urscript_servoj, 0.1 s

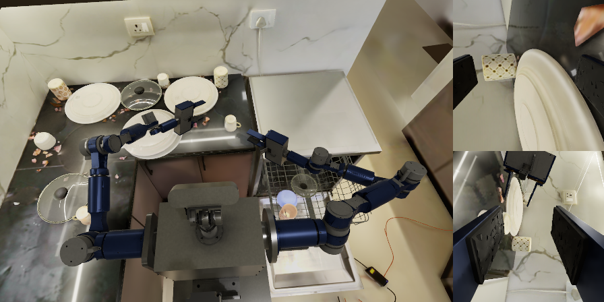R joints -27 24 12 -127 1 13 -16, 461 -178 140, 66 74 -14, 9 10 99, 40. L joints -23 89 74 -62 79 28 -139, 709 50 51, 68 -64 -35, -28 22 -94, 85. Camera -167 -45 1032, 53 -2 -85, -6 -100 -1
servoj([-0.4719, 0.4255, 0.2022, -2.2084, 0.0160, 0.2207, -0.2816]) # right
rq_move(138) # right
servoj([-0.4007, 1.5606, 1.2881, -1.0896, 1.3804, 0.4826, -2.4298]) # left
rq_move(2) # left

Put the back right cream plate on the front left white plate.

rq_move(136) # right
servoj([-0.3937, 1.5693, 1.3007, -1.0619, 1.4121, 0.4878, -2.4748]) # left
rq_move(0) # left
